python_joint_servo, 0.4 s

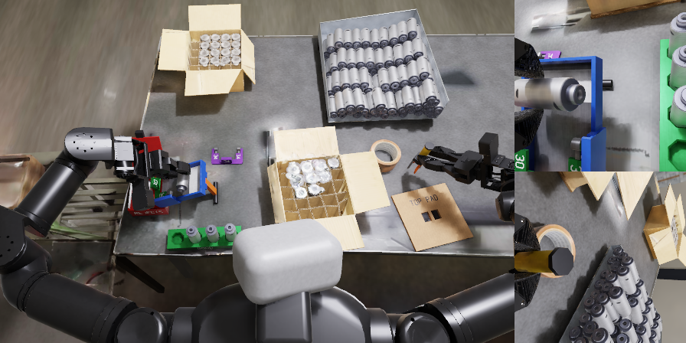R joints 82 -110 -43 -59 -89 -21 53, 550 -472 132, 60 61 -52, 72 -70 0, 22. L joints 90 109 89 -91 -30 -55 -39, 472 270 150, 24 -39 -89, -6 91 -41, 33. Camera -38 29 1153, 46 2 -89, 1 -100 -1
right.servo_j([1.432, -1.922, -0.742, -1.021, -1.549, -0.364, 0.932])
right.gripper.move(0.022)
left.servo_j([1.564, 1.901, 1.559, -1.590, -0.524, -0.965, -0.679])
left.gripper.move(0.033)

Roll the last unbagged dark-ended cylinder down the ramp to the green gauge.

right.servo_j([1.437, -1.924, -0.735, -1.016, -1.545, -0.351, 0.931])
right.gripper.move(0.000)
left.servo_j([1.589, 1.906, 1.560, -1.613, -0.555, -0.910, -0.640])
left.gripper.move(0.000)
